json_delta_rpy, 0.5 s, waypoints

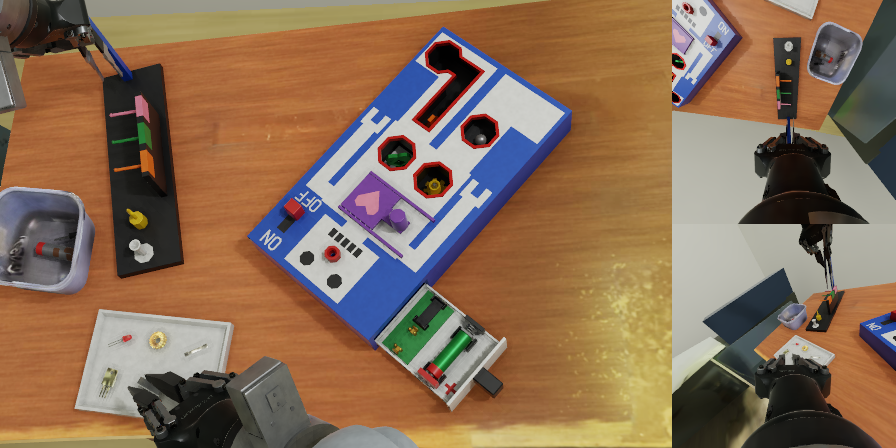R 310 154 46, 35 80 -49, 68 -58 -44, 17. L 625 233 131, 40 10 -91, -24 97 0, 16. Camera 152 -199 850, 36 21 -91, 8 -98 -19

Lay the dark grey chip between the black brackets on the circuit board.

{"right": {"position": {"x": 1.2, "y": -8.2, "z": 25.1}, "rotation": {"roll": -18.6, "pitch": -1.0, "yaw": 10.2}, "grip": 0.18}, "left": {"position": {"x": -0.2, "y": 0.3, "z": -0.1}}}
